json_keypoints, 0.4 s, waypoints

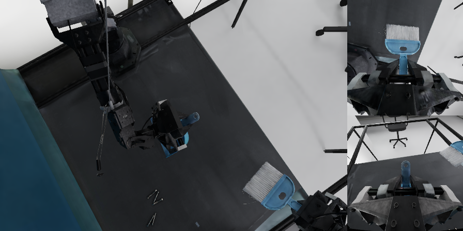R -81 -49 160, -84 14 -53, 16 99 0, 22. L -216 338 153, 0 -27 -96, -95 -30 8, 24. Camera 11 9 792, -10 -15 -98, -85 53 0
{"right": {"points": [19.4, -65.6, 223.6, -84.6, -69.7, 160.2, -77.6, -28.1, 160.2]}, "left": {"points": [-216.3, 369.6, 269.1, -236.5, 331.1, 155.1, -195.1, 344.0, 151.7]}}

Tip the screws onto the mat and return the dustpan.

{"right": {"points": [-17.5, -96.0, 212.8, -112.9, -104.7, 139.9, -112.5, -84.7, 139.6]}, "left": {"points": [-216.3, 369.6, 268.6, -225.0, 334.6, 153.7, -206.0, 340.6, 152.2]}}
